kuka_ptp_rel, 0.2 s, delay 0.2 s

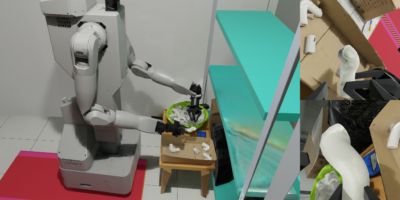R joints 6 -2 22 73 -62 1 5, 543 16 161, 86 39 -32, -7 -54 -84, 19. L joints 19 15 -23 -64 4 49 63, 582 50 220, 0 -77 -64, -59 -51 63, 43. Torso joints -450. Base. Camera 493 -1392 1350, -12 82 -56, 99 14 0

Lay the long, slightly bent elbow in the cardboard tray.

R: PTP_REL {A1 -1.44, A2 -2.29, A3 0.21, A4 2.05, A5 1.83, A6 -5.70, A7 -6.42}
R: GRIP(0.0)
L: PTP_REL {A1 -0.37, A2 2.33, A3 -1.75, A4 -2.88, A5 -2.13, A6 0.28, A7 0.00}
L: GRIP(43.8)
